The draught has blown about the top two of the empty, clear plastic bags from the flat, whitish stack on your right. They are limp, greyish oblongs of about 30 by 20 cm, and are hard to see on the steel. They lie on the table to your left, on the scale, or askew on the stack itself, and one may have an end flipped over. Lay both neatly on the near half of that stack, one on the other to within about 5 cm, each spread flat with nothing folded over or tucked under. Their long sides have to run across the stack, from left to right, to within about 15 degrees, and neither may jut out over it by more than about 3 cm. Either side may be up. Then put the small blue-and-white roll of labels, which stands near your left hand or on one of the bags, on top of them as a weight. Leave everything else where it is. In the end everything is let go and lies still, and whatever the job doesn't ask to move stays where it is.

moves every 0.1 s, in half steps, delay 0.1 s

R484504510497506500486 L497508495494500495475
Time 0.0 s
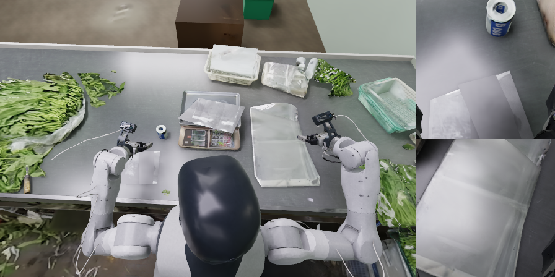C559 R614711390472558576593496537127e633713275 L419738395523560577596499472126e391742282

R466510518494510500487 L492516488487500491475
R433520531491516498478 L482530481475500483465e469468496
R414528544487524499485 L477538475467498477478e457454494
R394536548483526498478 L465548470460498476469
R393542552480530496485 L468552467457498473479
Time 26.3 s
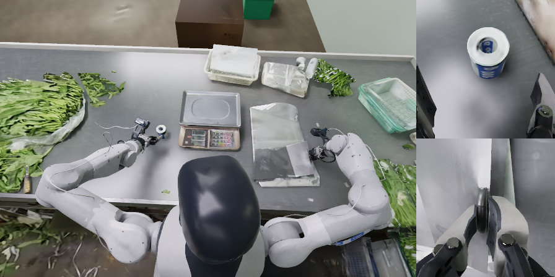C559 R637768385484595527599517499008e626675297 L430754416538548579590500457099e383670313

R524536500
R511518502
R506506502
hold
hold
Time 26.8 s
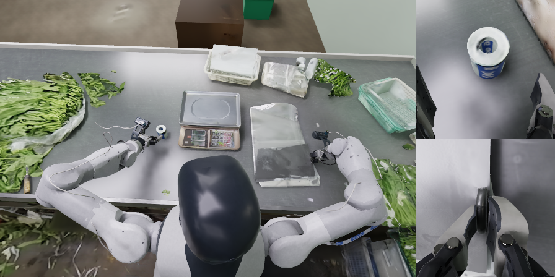C559 R640772384484595527599517499008e626679299 L430754416538548579590500457099e384670314

hold
hold
R500500503500498500516 L512510511502502501500
R499500502500498500516 L523520523
R500500500500500500513 L528532532500500500494
L524538540500500500494
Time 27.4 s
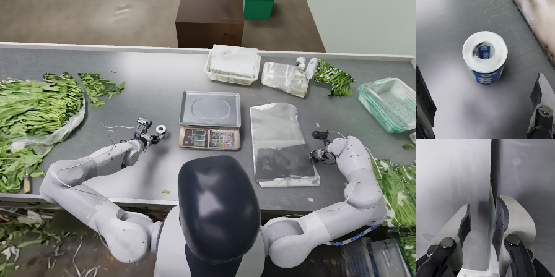C559 R640772385484595527599517499023e626678299 L433757420538547579590500456098e387671319

R500480500 L521542540500502500489
R500460500 L521542540500500500492
R510424501505500497500 L516534530500500500492
R520402499510500495500 L514526523e513528522
R554396496529500491500 L505512512500500500460e503518508
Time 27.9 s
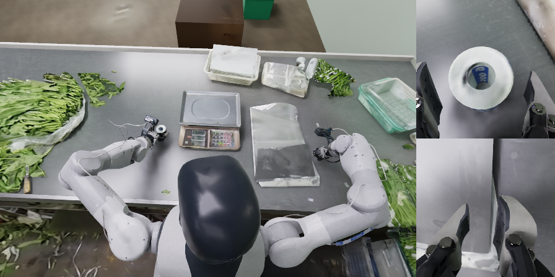C559 R642759384486595529599515500023e627676292 L438766428539547579590501456085e393677328

R582402492544500486500 L505504504500500500460
R584414486546502487500 L502500501500500500470
R577416488545502489500e514524408 L502500501500500500484
R566430489538502490500e507518432 L502500501500500500484
R553444491529502494500 L502500501500500500484
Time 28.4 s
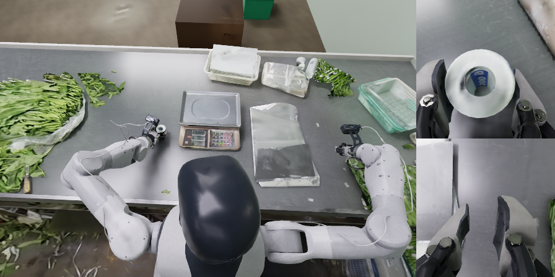C559 R662737382497578562600502502023e630676273 L438767429539547579590500456058e393678329

R538462490519502493500
R531472492514502493500
R512488495507500498500
R505498497
hold
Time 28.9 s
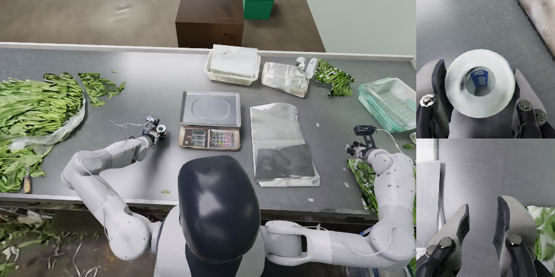C559 R668731381500571570600498501023e630677267 L438767429539547579590500456058e393678329

hold
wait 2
L499480492
L502462483
L509428468
L518410455
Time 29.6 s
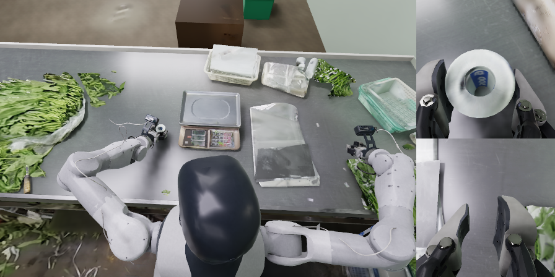C559 R668731381500571570600498501023e630677267 L438760425538548579590501456058e391675325

L555422437503514500490
L585448421503526500490e467492450
L600474413498528499490e473508463
L604476418500526497490
L612478420501528498490
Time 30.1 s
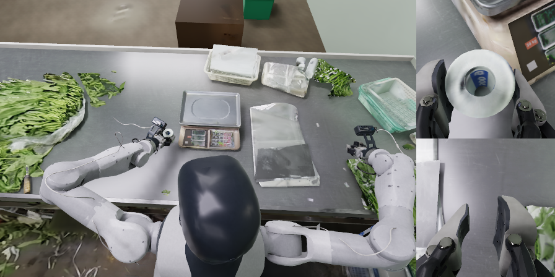C559 R668731381500571570600498501023e630677267 L458749407552548571580501440058e385670316

L613484423501530498490
L619488431501528498490e513506525
L622490439501526498490e521512537
L630496449498522499490
L632498456500518500490
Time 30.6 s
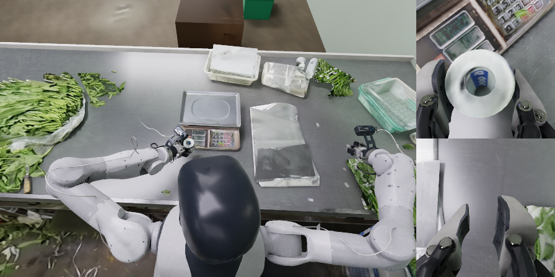C559 R668731381500571570600498502023e630677267 L487747391566548558566501425058e391671323

L634500466501516498490
L636504473500516497490e570530569
L635506483500516500490e574540567
L636504484500514500490
L635502485501514498490
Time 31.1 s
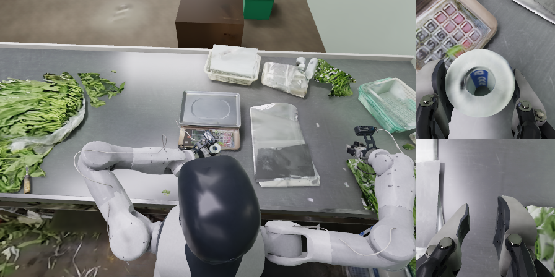C559 R668731381500571570600498502023e630677267 L521748385573548549555501417058e410675339

L634504484501514498490
L631504487501514498490e592544538
L634504487501514498490e593550531
L634504487500512497490
L632502486500512497490
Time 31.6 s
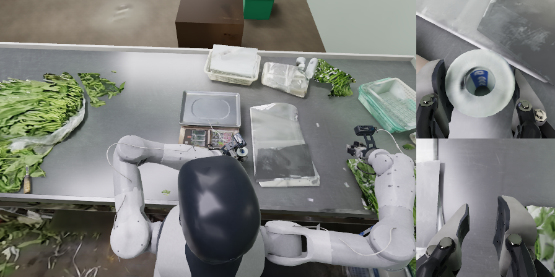C559 R668731381500571570600498502023e630677267 L554750381578548540544501410058e435684348

L631502487500512500490
L631504490500512500490
L619502492501512498490e591548490
L604504493501510498490e581552483
L579512498
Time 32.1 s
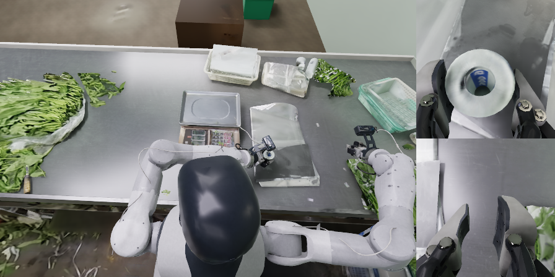C559 R668731381500571570600498502023e630677267 L585752377582548530534501406058e459692347

L561520500498504499490
L537534506
L522544508
L512544508e516544488
L509538505e509542489
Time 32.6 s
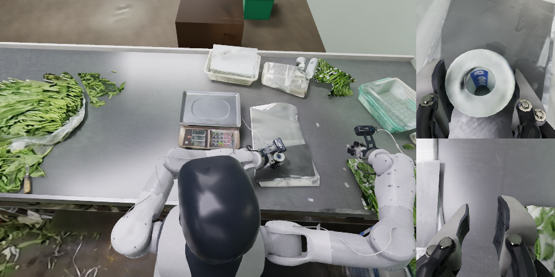C559 R668731381500571570600498502023e630677267 L595760377583548529532502405058e470700344

L505520504
L502504501
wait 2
L500502500
L500508500
L500512500
